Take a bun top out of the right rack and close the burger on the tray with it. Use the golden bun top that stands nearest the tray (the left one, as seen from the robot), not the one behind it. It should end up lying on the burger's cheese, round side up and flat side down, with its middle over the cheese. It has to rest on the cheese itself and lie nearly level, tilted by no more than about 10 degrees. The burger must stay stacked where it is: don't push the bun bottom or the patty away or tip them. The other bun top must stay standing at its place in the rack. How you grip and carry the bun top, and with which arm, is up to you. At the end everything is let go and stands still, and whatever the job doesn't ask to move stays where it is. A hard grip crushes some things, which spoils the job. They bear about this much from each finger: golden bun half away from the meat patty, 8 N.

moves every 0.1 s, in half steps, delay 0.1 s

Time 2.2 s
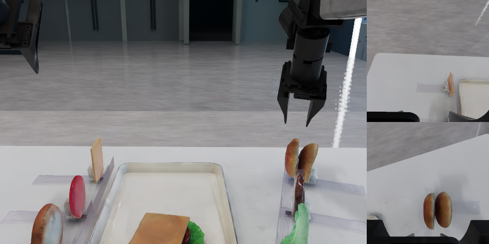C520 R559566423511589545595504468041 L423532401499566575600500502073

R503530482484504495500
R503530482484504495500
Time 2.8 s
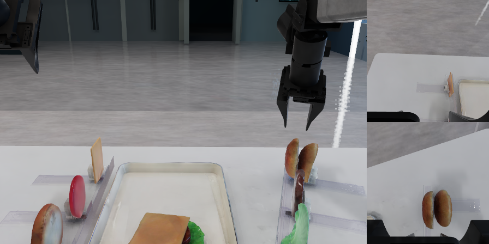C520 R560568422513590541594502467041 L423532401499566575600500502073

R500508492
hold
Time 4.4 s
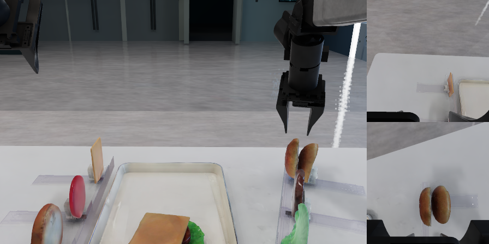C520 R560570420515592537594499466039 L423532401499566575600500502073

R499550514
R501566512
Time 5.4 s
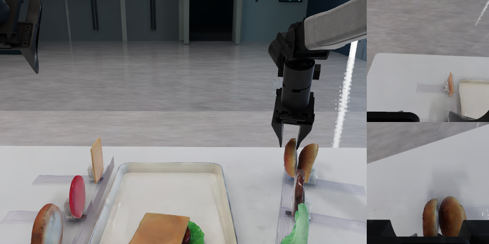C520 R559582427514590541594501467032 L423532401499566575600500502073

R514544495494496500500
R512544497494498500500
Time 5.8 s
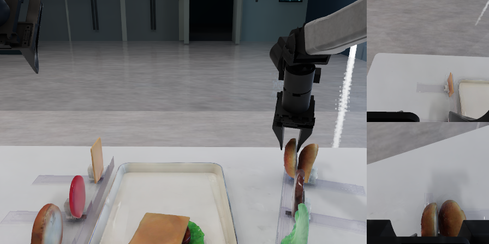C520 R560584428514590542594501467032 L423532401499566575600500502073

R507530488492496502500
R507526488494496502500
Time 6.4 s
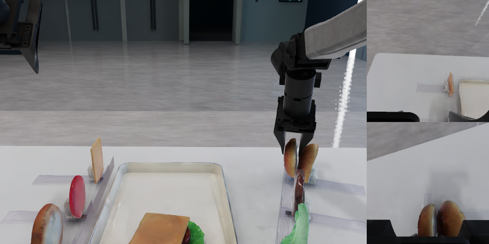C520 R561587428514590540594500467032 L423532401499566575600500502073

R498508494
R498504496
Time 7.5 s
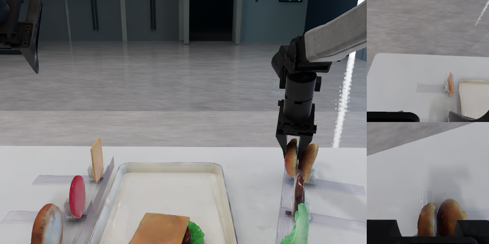C520 R561589427513591538595500468025 L423532401499566575600500502073

hold
R502498500500500500492
R502498500500500500492
hold
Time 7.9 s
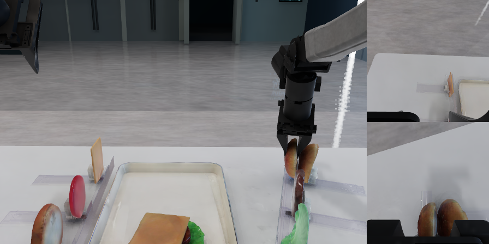C520 R561589427513591538595500468020 L423532401499566575600500502073

hold
hold
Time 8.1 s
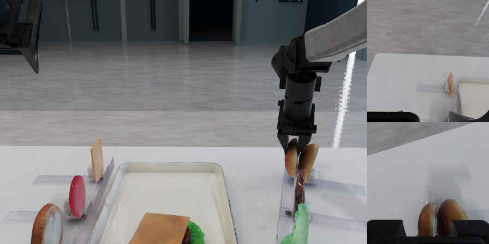C520 R561589427513591538595500468019 L423532401499566575600500502073

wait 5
R500486500
R498474500
R496448502
R494420504
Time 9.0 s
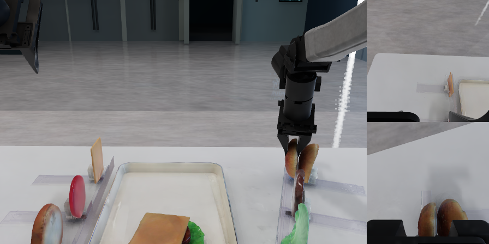C520 R561588426513592538595499468019 L423532401499566575600500502073

R474400497502498506500
R457396482499496512500
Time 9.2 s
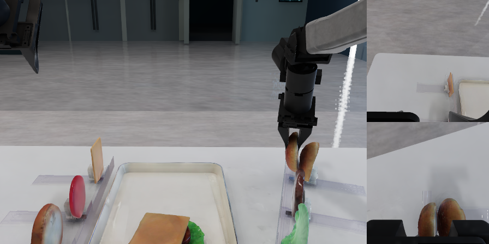C520 R561584427513592538595500468019 L423532401499566575600500502073

R438420459495488524500
R420436444492482536500
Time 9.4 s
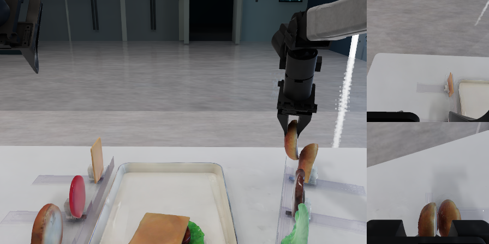C520 R559576428511591539595501469019 L423532401499566575600500502073

R411446438494478544500
R407444440498476550500
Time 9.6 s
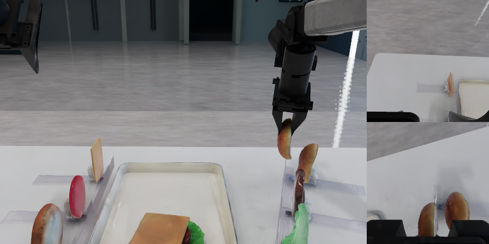C520 R554575425503593536596507474019 L423532401499566575600500502073

R403450438498474552500
R401458439498474554500
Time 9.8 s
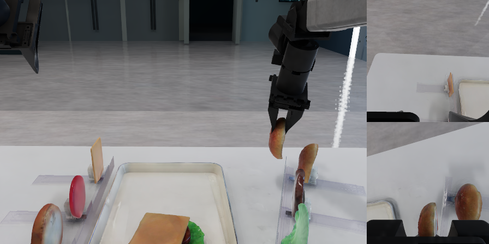C520 R548572420492593534596517478019 L423532401499566575600500502073

R398464443500474554500
R398464447502474554500
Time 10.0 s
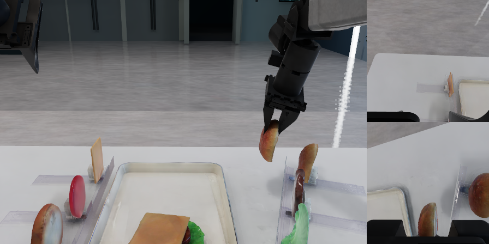C520 R542572415479593530595527483019 L423532401499566575600500502073

R396462455505474556500
R396458459507474558500
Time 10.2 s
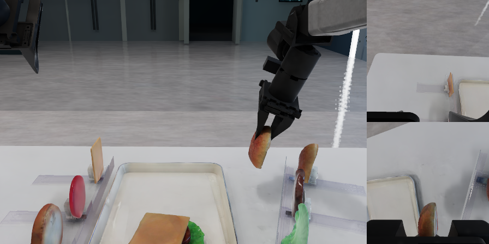C520 R536573410468591525592536487019 L423532401499566575600500502073

R396460461509474558500
R396460461509474558500
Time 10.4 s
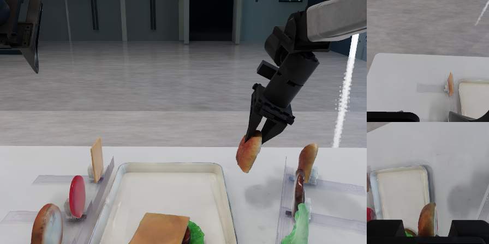C520 R531573407459588522589544491019 L423532401499566575600500502073

R396460461509474558500
R398458461507476560500
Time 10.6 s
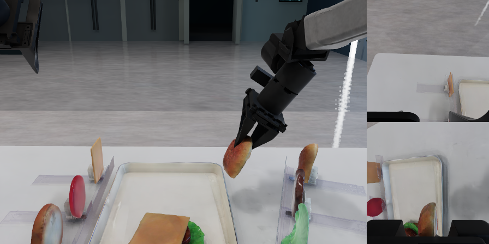C520 R523574402445582517582556496019 L423532402499566575600500502073

R400458463507476560500
R402458462507476560500
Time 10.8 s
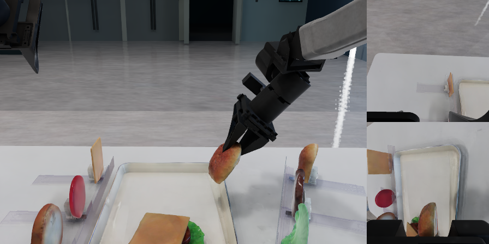C520 R517575398435575512575566500019 L423532402499566575600500502073

R405458466507478558500
R415456470508480552500
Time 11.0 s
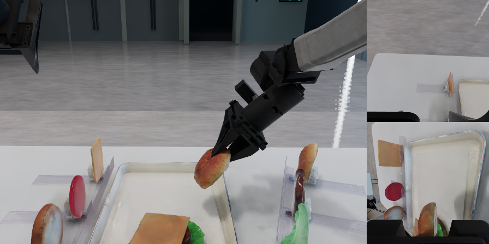C520 R512575395428569509569572502019 L423532401499566575600500502073

R429456479508482546500
R448458490508488536500
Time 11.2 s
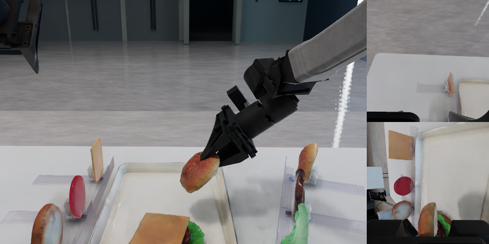C520 R505575391419559504559581505019 L423532401499566575600500502073

R458466492507490530500
R462474488505492526500
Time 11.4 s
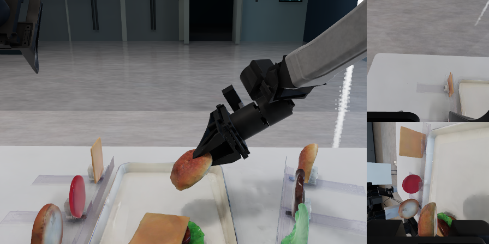C520 R502574391415552503552585509019 L423532401499566575600500502073

R465480486501490524500
R467484484501490522500
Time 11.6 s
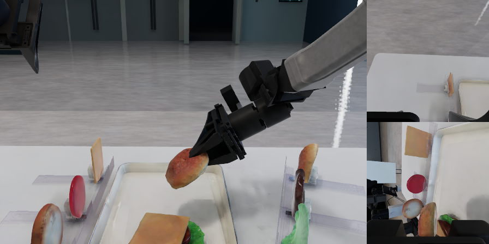C520 R500573390413548502548587510019 L423532402499566575600500502073

R468484489499492520500
R473490487499492518500
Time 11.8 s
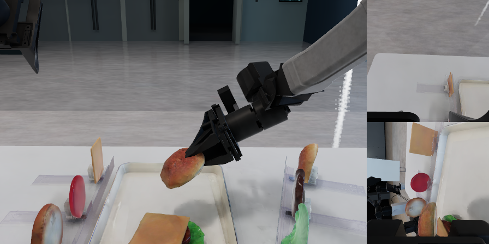C520 R498572389411545500545589512019 L423532402499566575600500502073

R473494487497492516500
R475494487497492516500
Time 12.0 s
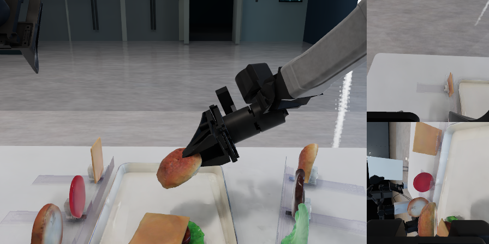C520 R497572389409542499542590512019 L423532402499566575600500502073

R480492489497494514500
R486492491498496510500
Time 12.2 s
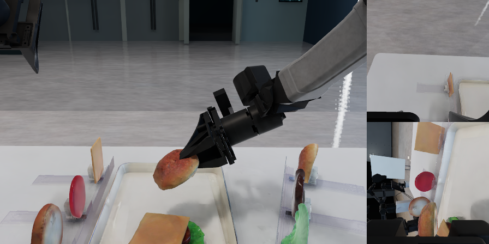C520 R496573388408540498540591513019 L423532402499566575600500502073

R488490493498496508500
R490490494498496506500
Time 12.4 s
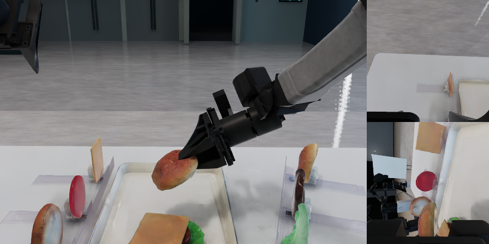C520 R495573388408539498538591513019 L423532402499566575600500502073

R490492494498496506500
R490492494498496506500
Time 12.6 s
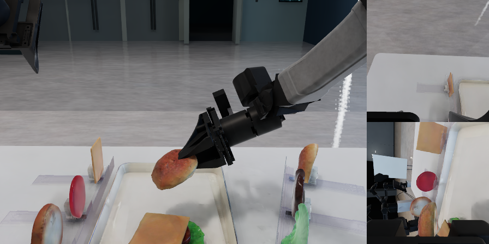C520 R495573388408539498538592513019 L423532402499566575600500502073

R492494494498498504500
R496496496
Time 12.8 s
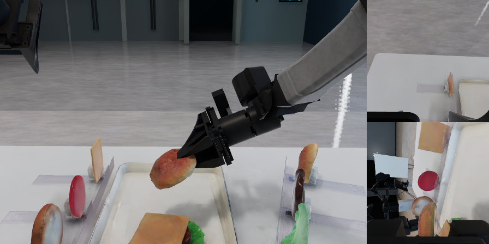C520 R495572387407537497537592513019 L423532402499566575600500502073

hold
hold
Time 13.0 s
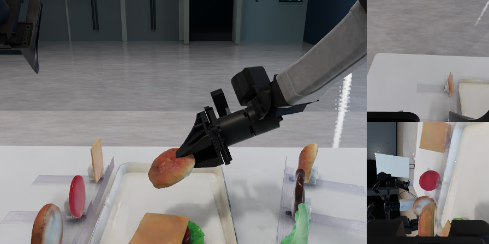C520 R494572387407537496536592513019 L423532402499566575600500502073

hold
hold
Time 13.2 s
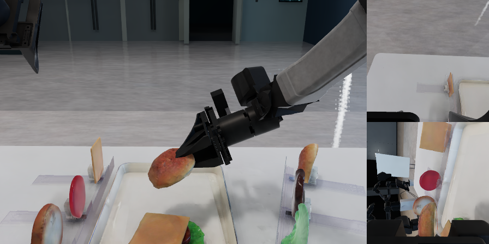C520 R494572387407536496536593512019 L423532402499566575600500502073

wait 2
R495500482
R492502462
R485504437
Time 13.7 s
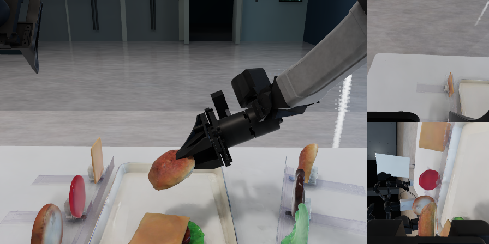C520 R494573385407537495536593511019 L423532402499566575600500502073

R479492429
R482476461512504505500
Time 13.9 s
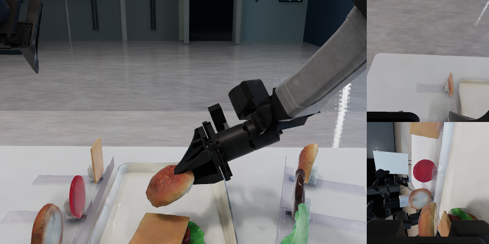C520 R493577378408538492537592507019 L423532402499566575600500502073

R481476477516506505500
R483486485516510505500
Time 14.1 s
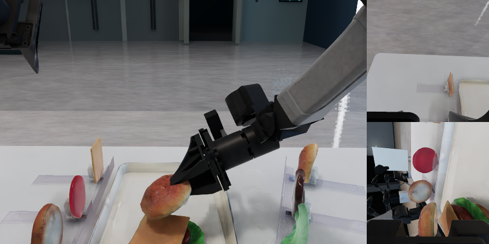C520 R492577372408537490537593508019 L423532402499566575600500502073

R487496477514510503500
R487492483512508503500
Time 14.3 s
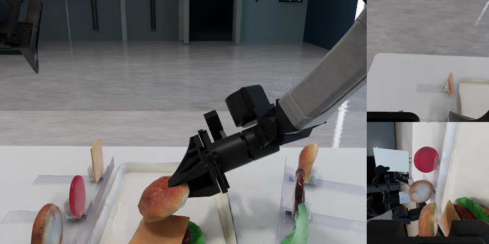C520 R491578369408537491537593509019 L423532402499566575600500502073

R488492501512508503500
R489492512514508505500
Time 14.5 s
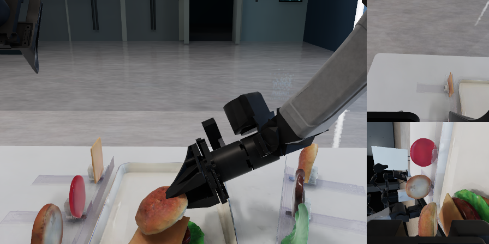C520 R491579366408538490537592508019 L423532402499566575600500502073

R494498510514508505500
R494502506512508503500
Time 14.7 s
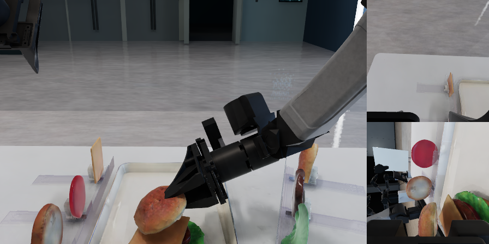C520 R490579366407537492536593509019 L423532402499566575600500502073

R494504506510506500500
R492504508508506500500
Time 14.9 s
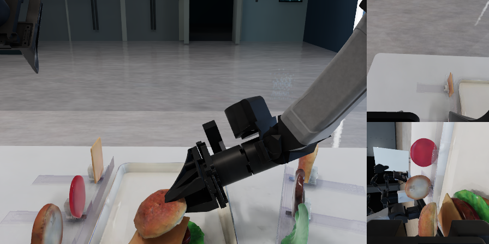C520 R490581365407537492536593510019 L423532402499566575600500502073

R492506508508506500500
R494512506506506500500
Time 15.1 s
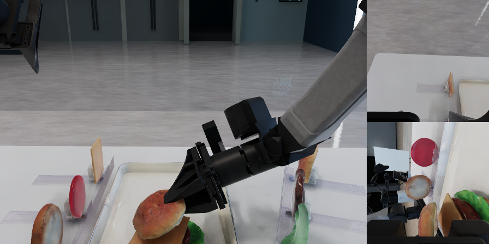C520 R490581365407536493535593511019 L423532402499566575600500502073

R496512508506506498500
R495508512504506498500
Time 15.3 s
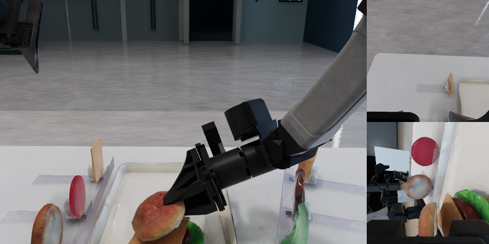C520 R490581364407536493535593512019 L423532402499566575600500502073

R495504512504506498500
R495504512504506498500
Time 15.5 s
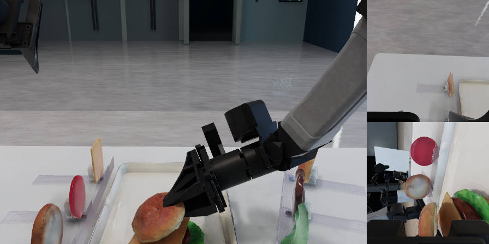C520 R490581364407536493535593512019 L423532402499566575600500502073

R495506512504506498500
R497506512504506498500
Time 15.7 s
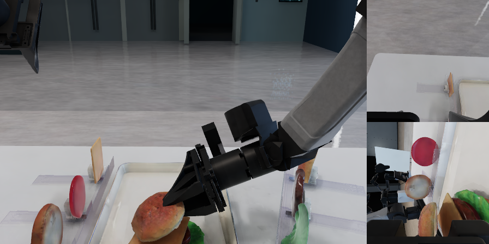C520 R489581364407535493534593512019 L423532402499566575600500502073

R498506510502506498500
R500504506
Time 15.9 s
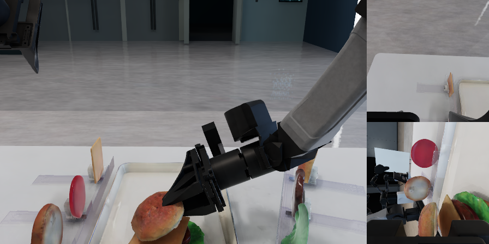C520 R489582365407536495535593512019 L423532402499566575600500502073

R500502504
hold
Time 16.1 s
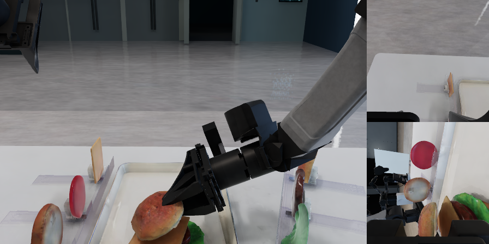C520 R489582365407536496535593512019 L423532402499566575600500502073

hold
hold
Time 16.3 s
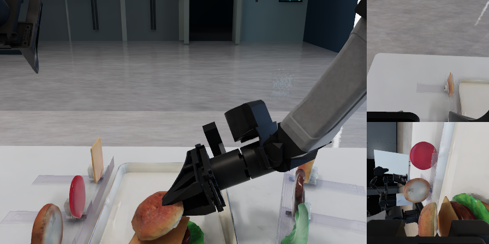C520 R489582366407536496536593512019 L423532402499566575600500502073

hold
R500500498500500500508
R500498498500500500508
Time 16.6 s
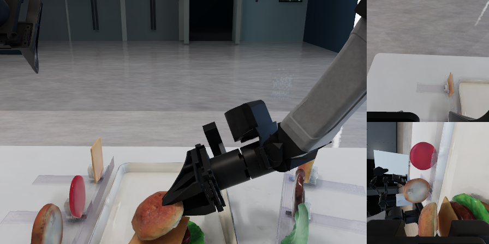C520 R489582366407536496536593512019 L423532402499566575600500502073

R500500496500498498513
R500502496502498496507
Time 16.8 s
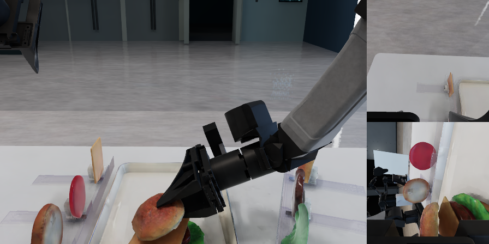C520 R489582366407536497536593512029 L423532402499566575600500502073

R502506496502498492513
R506508496503498488507
